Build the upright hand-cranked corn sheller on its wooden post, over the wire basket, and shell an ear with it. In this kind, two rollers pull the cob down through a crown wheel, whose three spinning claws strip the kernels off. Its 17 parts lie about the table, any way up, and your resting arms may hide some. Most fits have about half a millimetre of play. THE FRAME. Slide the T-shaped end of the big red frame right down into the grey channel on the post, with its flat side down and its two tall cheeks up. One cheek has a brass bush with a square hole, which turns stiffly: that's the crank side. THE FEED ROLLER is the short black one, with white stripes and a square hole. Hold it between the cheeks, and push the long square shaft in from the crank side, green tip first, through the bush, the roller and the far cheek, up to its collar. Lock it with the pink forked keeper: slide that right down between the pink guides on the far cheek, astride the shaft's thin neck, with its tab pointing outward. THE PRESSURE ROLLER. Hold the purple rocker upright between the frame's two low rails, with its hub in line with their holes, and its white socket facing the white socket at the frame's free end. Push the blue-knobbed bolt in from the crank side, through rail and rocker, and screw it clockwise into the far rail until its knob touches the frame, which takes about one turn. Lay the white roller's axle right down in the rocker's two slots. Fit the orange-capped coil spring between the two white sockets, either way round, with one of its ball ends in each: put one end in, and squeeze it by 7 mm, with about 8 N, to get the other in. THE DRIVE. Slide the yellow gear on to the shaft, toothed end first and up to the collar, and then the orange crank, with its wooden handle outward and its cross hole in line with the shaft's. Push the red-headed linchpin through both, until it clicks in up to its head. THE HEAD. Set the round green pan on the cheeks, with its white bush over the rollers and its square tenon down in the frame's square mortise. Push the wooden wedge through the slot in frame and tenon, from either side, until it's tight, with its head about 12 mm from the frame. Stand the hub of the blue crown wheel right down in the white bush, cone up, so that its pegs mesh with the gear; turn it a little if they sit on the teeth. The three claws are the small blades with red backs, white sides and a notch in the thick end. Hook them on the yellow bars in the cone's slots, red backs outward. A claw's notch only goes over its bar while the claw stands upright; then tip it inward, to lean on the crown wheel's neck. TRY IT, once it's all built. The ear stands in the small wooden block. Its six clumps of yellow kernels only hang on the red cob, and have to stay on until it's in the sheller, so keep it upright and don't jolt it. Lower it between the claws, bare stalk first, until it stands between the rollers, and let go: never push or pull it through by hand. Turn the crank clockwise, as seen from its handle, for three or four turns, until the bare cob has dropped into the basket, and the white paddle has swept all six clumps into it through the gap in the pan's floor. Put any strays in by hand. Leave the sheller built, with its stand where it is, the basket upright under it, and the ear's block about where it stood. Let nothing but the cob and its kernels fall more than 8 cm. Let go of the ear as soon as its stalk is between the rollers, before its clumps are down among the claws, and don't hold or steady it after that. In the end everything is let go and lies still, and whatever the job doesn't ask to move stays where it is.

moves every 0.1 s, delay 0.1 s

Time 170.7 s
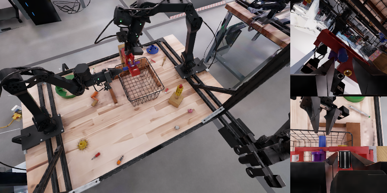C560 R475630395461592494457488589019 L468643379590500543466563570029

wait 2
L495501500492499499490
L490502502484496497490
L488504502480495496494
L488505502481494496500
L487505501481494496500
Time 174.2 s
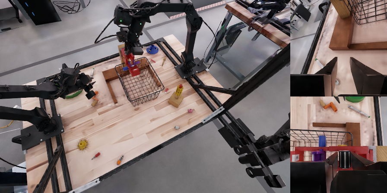C560 R476629395461592494457488589019 L422667377539559571556546431020

L490509504491483492500
L489509504491483492500
L489509503492483492500
L488509503493482492500
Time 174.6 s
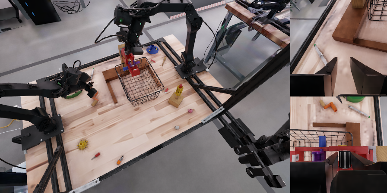C560 R476629395461592494457488589019 L418671378529564571575531442020

L488508503493482492500
L488507503493482492500
L489508503494482493500
L488508502495482493500
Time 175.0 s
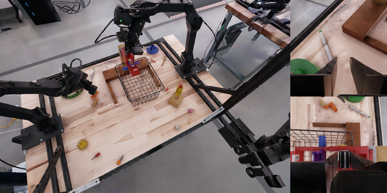C560 R476629395461592494457488589019 L414674379519568571589519458020

L488507502495481492500
L488506502496481492500
L489506502497483493500
L493504501498489496500
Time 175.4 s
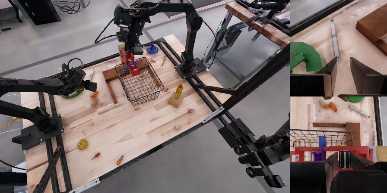C560 R476629395461592494457488589019 L409677380507571570599506484020

L495504502499493498500
L497504503499495498500
L497504504499496498500
L497504503499497499500
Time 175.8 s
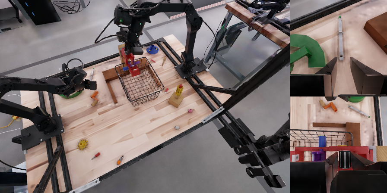C560 R476629395461592494457488589019 L407679381502572569600503494020

L498504503500497499500
L498504503500496499500
L498504504500496498500
L499503502
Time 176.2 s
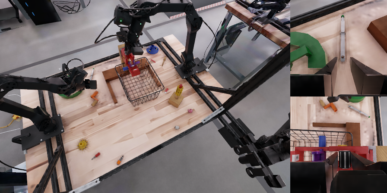C560 R476629395461592494457488589019 L406680382500572569600501499020

hold
hold
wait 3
L501507504498500500500
L501513508496500500500
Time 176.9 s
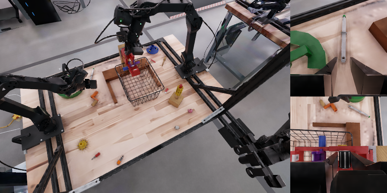C560 R476629395461592494457488589019 L406681382500572569600500500020

L502512507496500500500
L502510506
L501509506498500500500
L501507505
